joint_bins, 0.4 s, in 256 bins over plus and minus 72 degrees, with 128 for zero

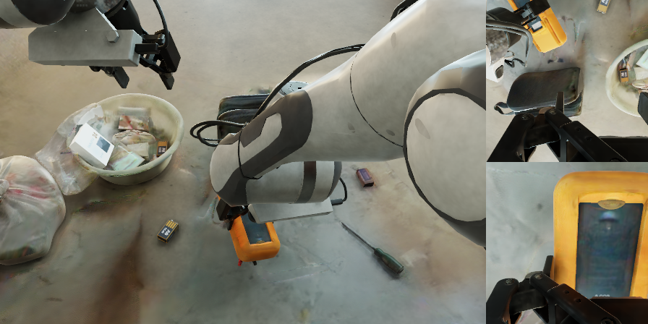R joints -2 11 30 -145 14 156 -9, 395 -4 79, -7 20 -98, -38 90 21, 87. L joints -11 -30 2 -138 -10 121 0, 440 164 388, 20 -18 -96, 12 98 -16, 75. Camera -74 -44 829, 64 7 -76, 11 -99 0

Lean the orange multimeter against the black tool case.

116 122 134 128 160 123 82 136 124 143 128 142 122 123 128 217
